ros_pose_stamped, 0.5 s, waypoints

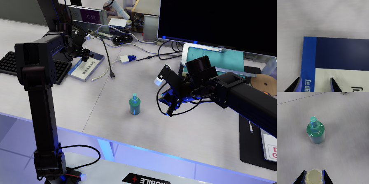R 285 -3 166, 20 67 -71, 96 -30 -1, 20. L 553 416 38, 56 -11 -82, -19 -98 0, 34. Camera -121 0 725, 59 12 -80, 20 -98 0
right_pose: {position: {x: 0.2849, y: -0.0035, z: 0.1659}, orientation: {x: -0.746, y: -0.548, z: -0.302, w: 0.227}}
right_gripper: {position: 0.0196}
left_pose: {position: {x: 0.5534, y: 0.4156, z: 0.0383}, orientation: {x: 0.951, y: -0.090, z: 0.295, w: 0.028}}
left_gripper: {position: 0.0337}

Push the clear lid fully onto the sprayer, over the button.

right_pose: {position: {x: 0.2851, y: -0.0035, z: 0.1660}, orientation: {x: -0.746, y: -0.548, z: -0.302, w: 0.227}}
right_gripper: {position: 0.0000}
left_pose: {position: {x: 0.5963, y: 0.4026, z: 0.0449}, orientation: {x: 0.942, y: -0.097, z: 0.319, w: 0.038}}
left_gripper: {position: 0.0325}
